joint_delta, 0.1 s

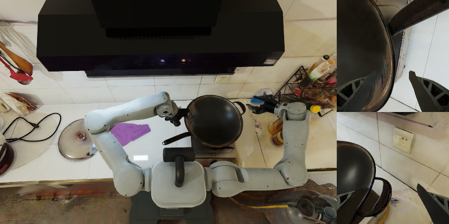R joints -106 0 110 -70 56 17 65, 473 -474 322, 65 52 -56, 64 -77 3, 82. L joints -16 -53 7 -110 -13 -8 -59, 361 -59 281, 7 -47 -88, -15 87 -47, 56. Camera -131 46 1276, 48 -1 -87, -1 -100 1

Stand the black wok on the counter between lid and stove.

R641565324431610560411500 L500500500500500500500499
